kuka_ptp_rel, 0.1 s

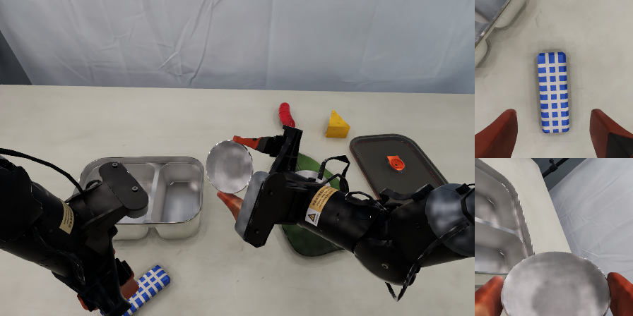R joints 37 103 -28 -14 -59 -47, 309 -7 149, 65 73 -21, 55 -27 79, 78. L joints -39 74 -35 -6 42 15, 178 141 96, 16 -19 -97, -75 -67 1, 57. Camera -7 -6 485, 71 -1 -70, 1 -100 2

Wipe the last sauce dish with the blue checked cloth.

R: PTP_REL {A1 -0.50, A2 0.00, A3 -0.36, A4 -1.02, A5 0.20, A6 -4.64}
R: GRIP(65.5)
L: PTP_REL {A1 -0.58, A2 0.35, A3 1.18, A4 0.43, A5 -1.43, A6 -1.22}
L: GRIP(55.6)
